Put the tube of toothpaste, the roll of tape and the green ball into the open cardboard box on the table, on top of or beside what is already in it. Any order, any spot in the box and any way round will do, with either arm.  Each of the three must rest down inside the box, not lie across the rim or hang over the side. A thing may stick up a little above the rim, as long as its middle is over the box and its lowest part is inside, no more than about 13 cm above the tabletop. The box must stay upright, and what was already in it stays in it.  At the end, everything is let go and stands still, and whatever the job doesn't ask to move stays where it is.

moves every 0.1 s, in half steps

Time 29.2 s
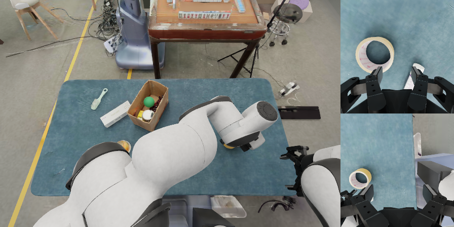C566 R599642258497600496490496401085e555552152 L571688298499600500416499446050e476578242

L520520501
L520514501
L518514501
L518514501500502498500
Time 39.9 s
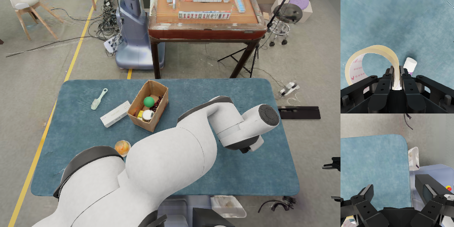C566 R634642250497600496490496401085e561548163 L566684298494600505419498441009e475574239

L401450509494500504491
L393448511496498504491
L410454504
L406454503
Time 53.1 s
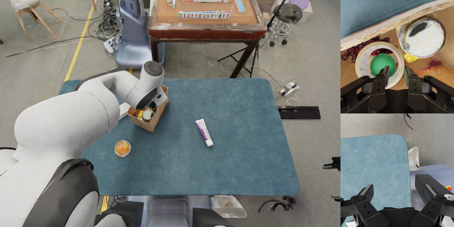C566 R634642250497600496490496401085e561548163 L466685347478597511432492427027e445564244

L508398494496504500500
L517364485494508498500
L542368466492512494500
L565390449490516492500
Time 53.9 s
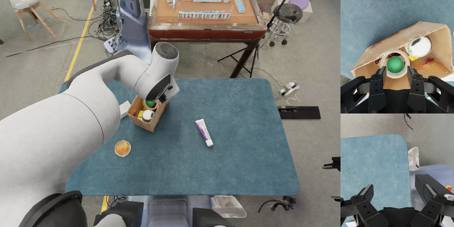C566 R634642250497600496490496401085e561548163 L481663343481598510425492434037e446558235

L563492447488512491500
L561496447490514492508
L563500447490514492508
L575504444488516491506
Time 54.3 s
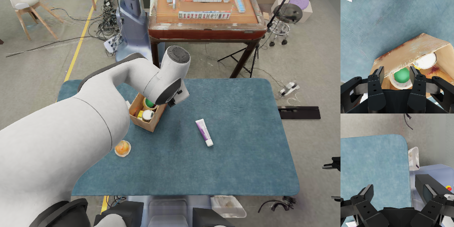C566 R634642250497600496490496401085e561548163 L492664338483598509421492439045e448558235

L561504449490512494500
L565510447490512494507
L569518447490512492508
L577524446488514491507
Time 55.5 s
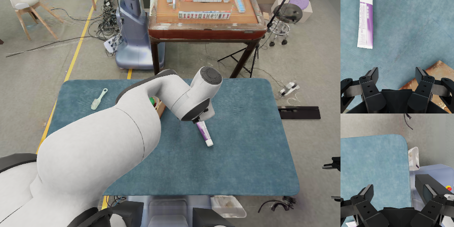C566 R634642250497600496490496401085e561548163 L521672323490599505411493454065e456561236

L570524467493510490500
L572528468493510490500
L576530468493510490500
L584534464493512490500
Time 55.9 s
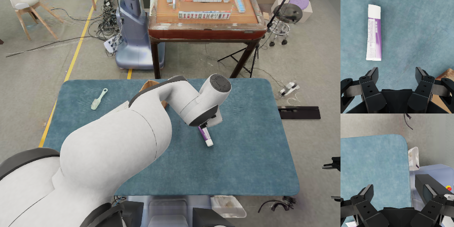C566 R634642250497600496490496401085e561548163 L529676319492600504409494459065e459564238

L568526469493510490500
L570532469493510490500
L572536470493510490500
L574538470493510490500
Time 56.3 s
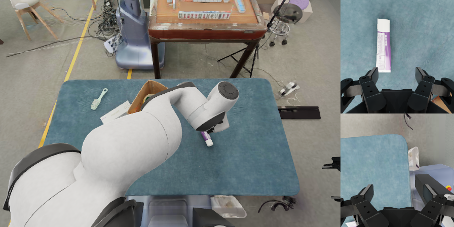C566 R634642250497600496490496401085e561548163 L540682314495600503407496464065e463567241

L566532471494510492500
L551536479494508492500
L537536486496506494500
L524534491496504494500
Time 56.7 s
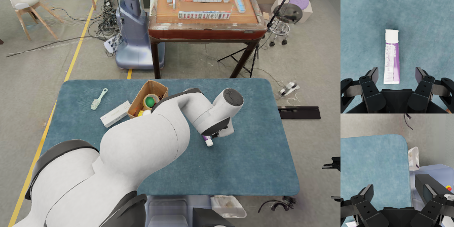C566 R634642250497600496490496401085e561548163 L546688311497600501405498468065e466571243

L518530495496504494500
L516526497498504496500
L514520497498504496500
L514516497498506496500
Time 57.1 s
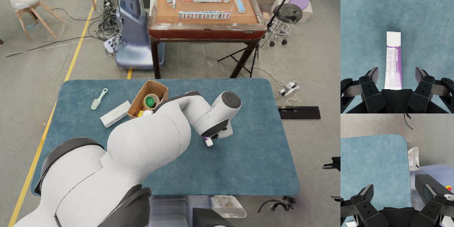C566 R634642250497600496490496401085e561548163 L548693310498600500405498468065e467573245

L514514497500506496500
L514514497500506496500
L512512497500506498500
L510506498
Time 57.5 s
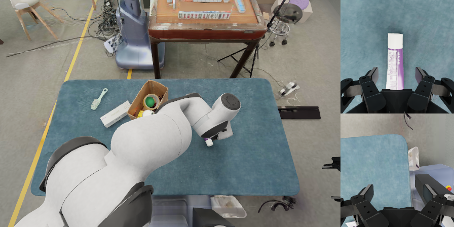C566 R634642250497600496490496401085e561548163 L549696310499600500405499468065e468575245

L508502500
L506498502
L504496502
L504496502
L504496502
L504496500
L504498500
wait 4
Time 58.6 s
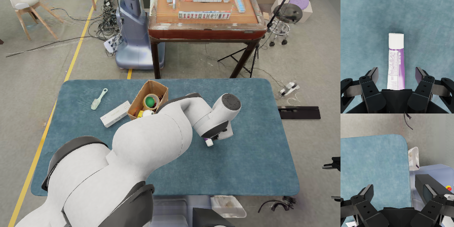C566 R634642250497600496490496401085e561548163 L549696310499600500405499469065e468575246

hold
hold
hold
hold
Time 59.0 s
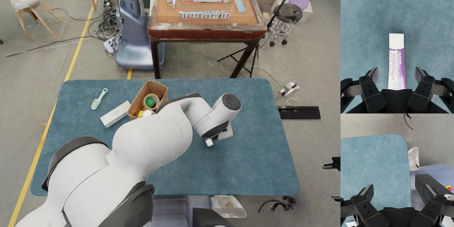C566 R634642250497600496490496401085e561548163 L550696310499600500405499470065e468575246

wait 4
L498528500
L498554502
L496576502
L496588502
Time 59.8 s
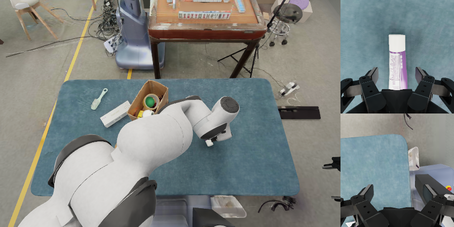C566 R634642250497600496490496401085e561548163 L550702309500600500404500472065e469578248

L494574504
L496554506
L498526508502496500460
L500506508502496502460
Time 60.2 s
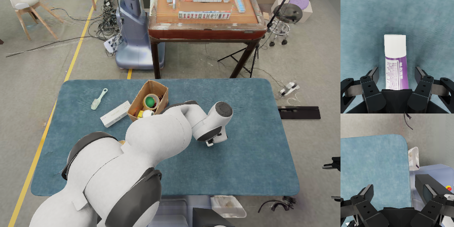C566 R634642250497600496490496401085e561548163 L550711309501600498404500472055e471583251

L500496508504496502460
L498492506504496502460
L496494504502496502463
L496496502502496502463
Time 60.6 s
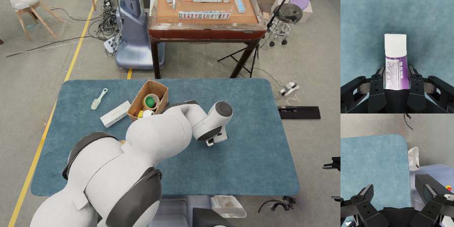C566 R634642250497600496490496401085e561548163 L550711310501600499404501472036e471583251

L496496502502496502463
L496494502
L496494502
L496496502
L496496502
L496464504
L496434504502498504490
L476398509500508504490
L451366512496518506490
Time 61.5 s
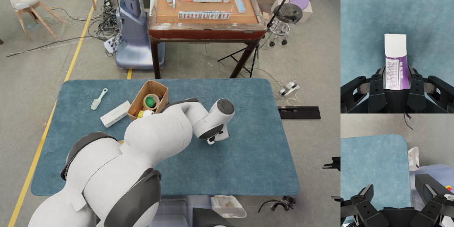C566 R634642250497600496490496401085e561548163 L551706312501600500403501474036e470581250

L417352516492524508490
L423382508492518506490
L410392508490518503490
L402406503488520503490
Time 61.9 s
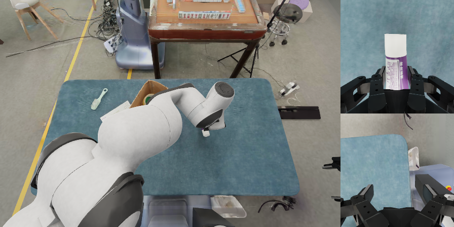C566 R634642250497600496490496401085e561548163 L541689318498600498401498486036e463574248

L388408502486526503490
L373404508486528503490
L367402509486528503490
L378410504488524501490
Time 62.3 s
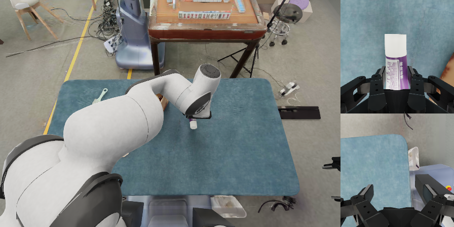C566 R634642250497600496490496401085e561548163 L524678325496600494400496501036e455568246

L392420499488522501490
L404430491488520501490
L412438490488520501490
L414440492488518499490
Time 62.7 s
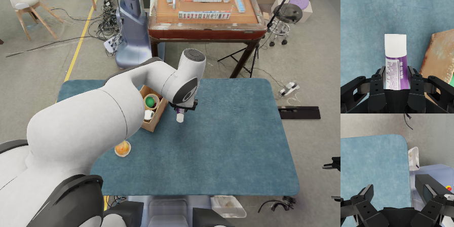C566 R634642250497600496490496401085e561548163 L510670330493599492401494514036e449565244

L414440494488518497490
L414438498486518497490
L414438502486518497490
L416438504488518497490
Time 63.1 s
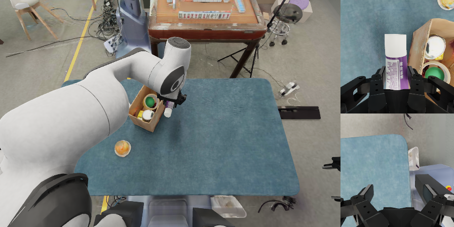C566 R634642250497600496490496401085e561548163 L498665333492599489403494523036e445563243

L418442506488518497490
L418444506488518497490
L416446506488518497490
L414452508488518497490
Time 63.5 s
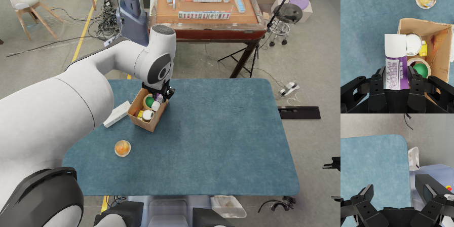C566 R634642250497600496490496401085e561548163 L484659339490598486406496535036e441563243

L415456510488516497490
L421462508488516497490
L440470503490512498490
L462492498492508498490
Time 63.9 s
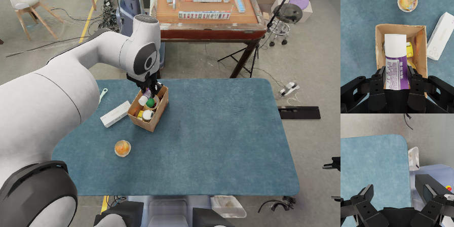C566 R634642250497600496490496401085e561548163 L471655342490598483410498543036e438563244

L480510493492506498490
L491522490492504498490
L492524492494504500490
L492522494
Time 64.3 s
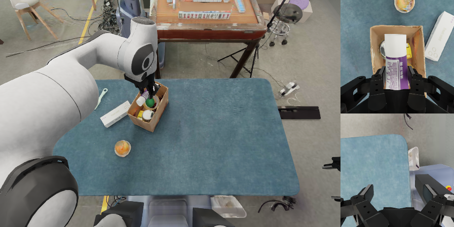C566 R634642250497600496490496401085e561548163 L469658342490598481411499545036e438564245

L490516496
L488512497498502500490
L488512497
L488512497
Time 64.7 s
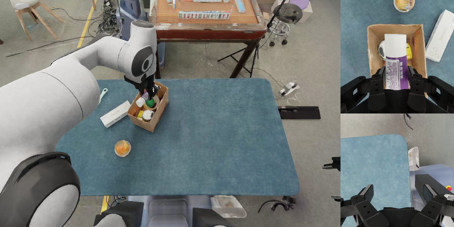C566 R634642250497600496490496401085e561548163 L469661343490597480411500546036e437565246

L490508498
L492504496
L492498494
L494494494
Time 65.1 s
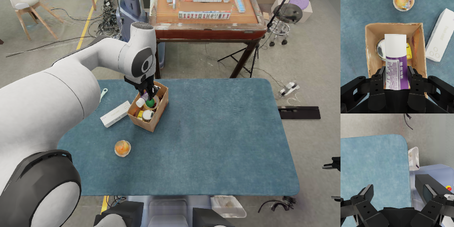C566 R634642250497600496490496401085e561548163 L468663343490597480411500546036e437566247

L494494494
L494494494
L494494494
L494494494
L494494494
L494494494
L494494494
L496494494
L498492492
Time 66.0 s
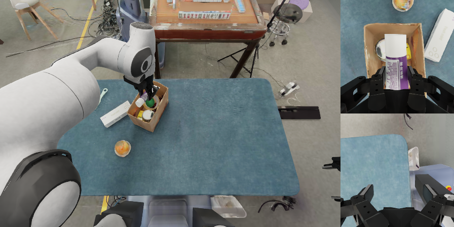C566 R634642250497600496490496401085e561548163 L467663343490597480411500546036e437566247

L498492492
L500494492
L500494492
L500496492
L500496492
L500496492
L500496492
L500496492
L500496492
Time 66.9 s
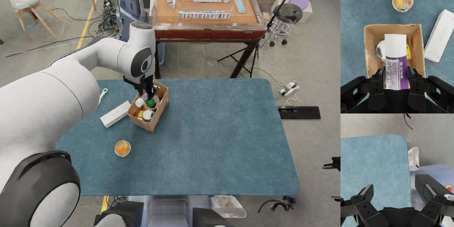C566 R634642250497600496490496401085e561548163 L467662343490597480411500546036e437565247

L500496494
hold
hold
hold
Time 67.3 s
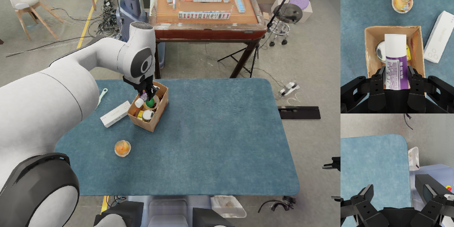C566 R634642250497600496490496401085e561548163 L467662342489597480411500546036e437565246

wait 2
L502532502
L502558502
L502576500
L502568502
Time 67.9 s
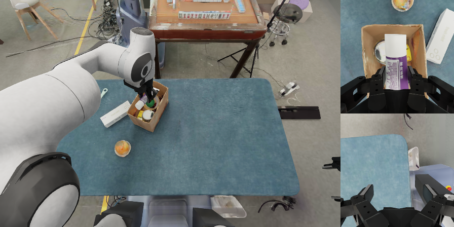C566 R634642250497600496490496401085e561548163 L467667341489597480411500546036e437565246

L504566506
L505558510
L505552512
L503548514
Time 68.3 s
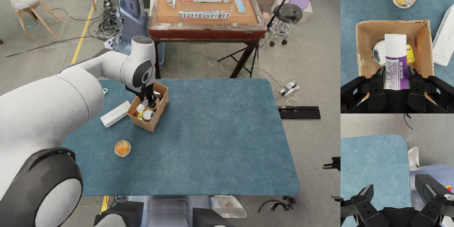C566 R634642250497600496490496401085e561548163 L467674340490597480411501546036e437566248

L503544514
L503540514
L503536514
L503536514
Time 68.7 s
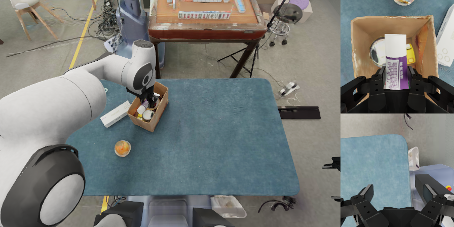C566 R634642250497600496490496401085e561548163 L467678340490597480412501547036e437567249

L503534514
L503532512
L502530510
L502526508
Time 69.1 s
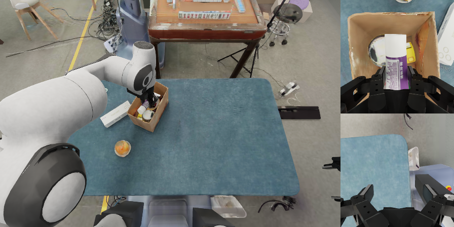C566 R634642250497600496490496401085e561548163 L467679341491598480412501547036e437568250

L502524508
L502524508
L502524508
L502524508
L502524508
L502522508
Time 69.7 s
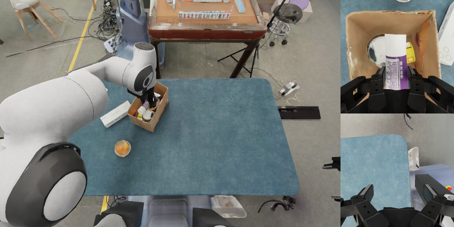C566 R634642250497600496490496401085e561548163 L467681341490598481412500547037e437569250

L502516508
L502508508
L502500508
L502496506
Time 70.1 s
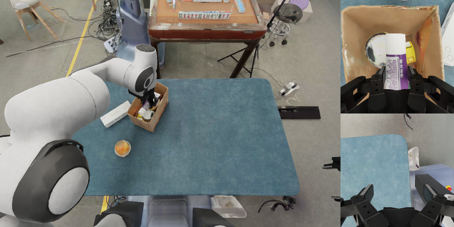C566 R634642250497600496490496401085e561548163 L467683341489597480411500546036e437570252

L502496504
L502496504
L502496504500500500514
L502496504500502500511
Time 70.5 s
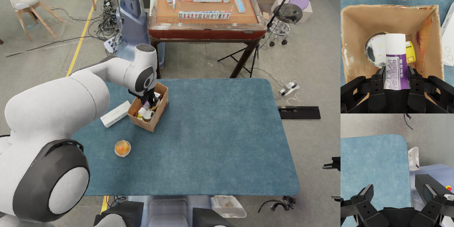C566 R634642250497600496490496401085e561548163 L467683342489597480411500546036e437570252

L502496502498502500511
L502496500498502500506
L504494500
L502492500
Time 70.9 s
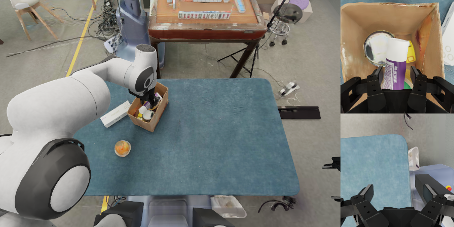C566 R634642250497600496490496401085e561548163 L467684342489597480411500546047e437571252

L502490500
L502490498
L502490498
L502490498
L502490498
L502460498
L502432498
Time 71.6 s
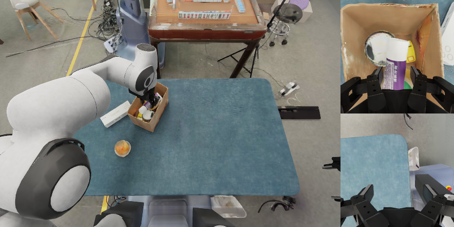C566 R634642250497600496490496401085e561548163 L467682342489597479411500546047e437570252

L498392490500500498517
L495362480502500498517
L490344453502502498536
L488340429500502496524
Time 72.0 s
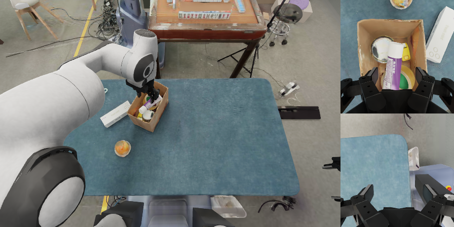C566 R634642250497600496490496401085e561548163 L467666342487597480411497546071e438566248

L489384433498502494519
L491432443498502494507
L494476456498502492500
L498502464496502492500
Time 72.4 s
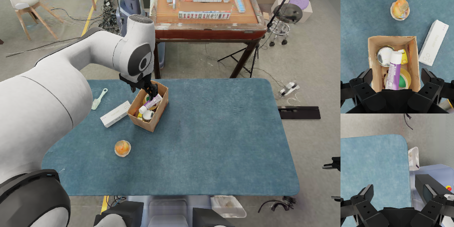C566 R634642250497600496490496401085e561548163 L465653338486597482411496546084e438560240

L501508470497502490500
L503504476497502490500
L503500480498502490500
L505498482498502490500
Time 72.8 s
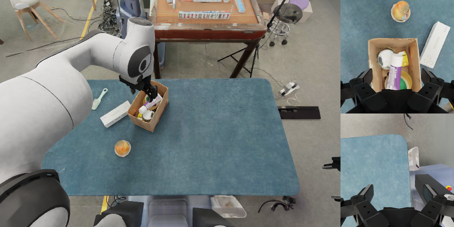C566 R634642250497600496490496401085e561548163 L465655337486597480411496546084e437560240

L505496482498502490500
L505496482498502490500
L505496482498502490500
L505496482498502490500
L505496482498502490500
L501496484500500494500
L499496486
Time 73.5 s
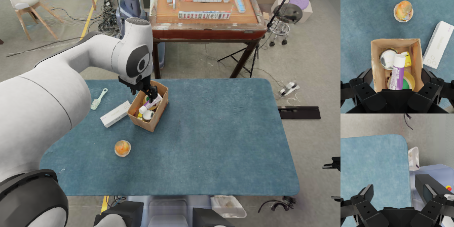C566 R634642250497600496490496401085e561548163 L465655336489597479411500546084e437560240

L498494490
L500494492
L502496494
L502496496
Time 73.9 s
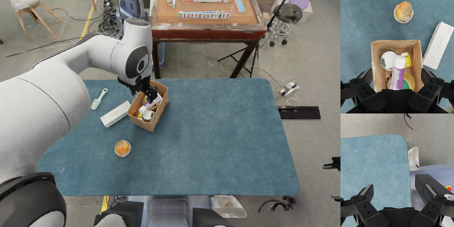C566 R634642250497600496490496401085e561548163 L465655335489597479411500546084e437559239

L502498496
L500498496
L500498496
L500496496
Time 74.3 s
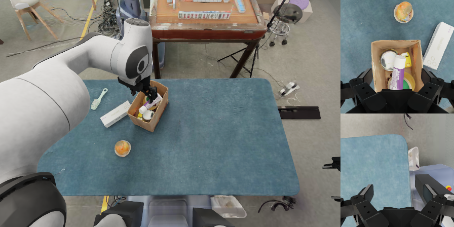C566 R634642250497600496490496401085e561548163 L465655335489597479411500546084e437559239

L500496498
L500496498
L500496498
L502496498
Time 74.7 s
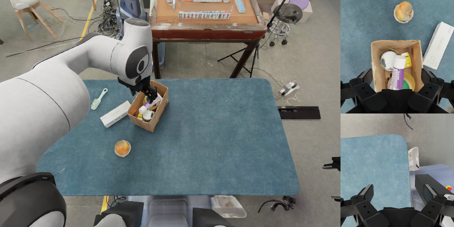C566 R634642250497600496490496401085e561548163 L465655335489597479411500546084e437559239

L502496498
L500496496
L500496496
L500498496
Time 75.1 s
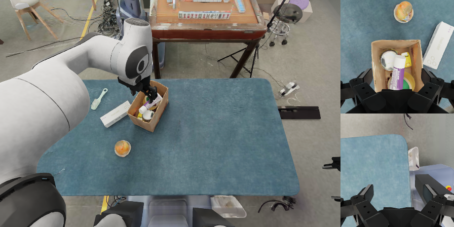C566 R634642250497600496490496401085e561548163 L465655335489597479411500546084e437559239

L500498496
done
